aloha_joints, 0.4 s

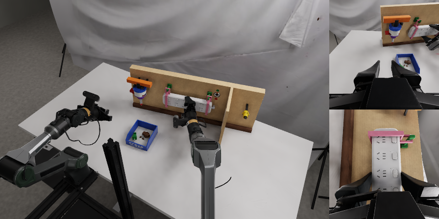R joints 15 142 -90 -11 -48 -83, 539 70 134, 77 64 2, -2 -1 100, 72. L joints 8 37 -24 1 28 0, 225 332 212, 81 11 -58, 13 -99 -1, 31. Camera -314 -331 1018, 60 38 -70, 53 -85 0
[0.148, 0.653, -0.423, 0.020, 0.487, -0.009, 0.31, 0.259, 2.472, -1.578, -0.192, -0.829, -1.453, 0.72]

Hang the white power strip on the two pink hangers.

[0.148, 0.653, -0.423, 0.020, 0.487, -0.008, 0.32, 0.259, 2.473, -1.577, -0.192, -0.832, -1.453, 1.00]
